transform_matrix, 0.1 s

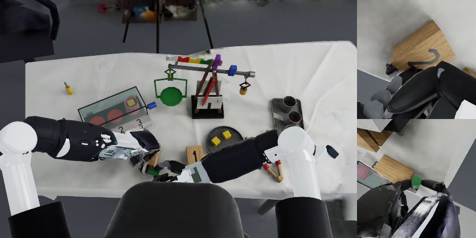R 294 74 23, 44 67 -59, -87 15 -48, 14, tips 20 5 147, 12 46 144, 0 30 93, -13 21 91, -33 33 93. L 334 93 42, -12 -23 -97, 65 -75 10, 0, tips 17 25 143, 28 51 134, 28 31 78, 40 30 74, 52 32 72. Camera 2 2 895, 48 1 -88, 1 -100 0
right matrix: 0.232 -0.867 0.441 0.294 -0.726 0.147 0.672 0.074 -0.648 -0.476 -0.595 0.023; gripper: 0.014; thumb: 0.020 0.005 0.147; index: 0.012 0.046 0.144; middle: 0.000 0.030 0.093; ring: -0.013 0.021 0.091; little: -0.033 0.033 0.093
left matrix: 0.751 0.650 -0.117 0.334 0.616 -0.753 -0.232 0.093 -0.239 0.103 -0.966 0.042; gripper: 0.000; thumb: 0.017 0.025 0.143; index: 0.028 0.051 0.134; middle: 0.028 0.031 0.078; ring: 0.040 0.030 0.074; little: 0.052 0.032 0.072

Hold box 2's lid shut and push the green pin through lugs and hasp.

right matrix: 0.235 -0.867 0.440 0.294 -0.726 0.145 0.672 0.075 -0.647 -0.477 -0.595 0.023; gripper: 0.000
left matrix: 0.751 0.649 -0.123 0.332 0.615 -0.755 -0.228 0.094 -0.241 0.095 -0.966 0.038; thumb: 0.017 0.025 0.144; index: 0.028 0.050 0.134
